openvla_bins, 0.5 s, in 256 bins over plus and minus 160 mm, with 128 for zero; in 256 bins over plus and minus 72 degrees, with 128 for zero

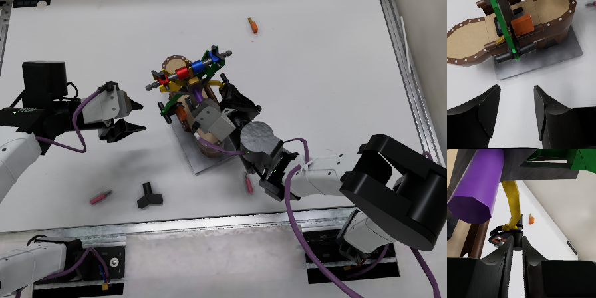R 13 -129 745, -43 -83 35, 61 -55 -57, 11. L -181 -70 724, 86 -11 51, 20 97 -12, 44. Camera 804, -1 -33 -94

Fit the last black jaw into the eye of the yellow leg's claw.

127 129 129 128 127 128 0 128 128 128 128 128 128 130
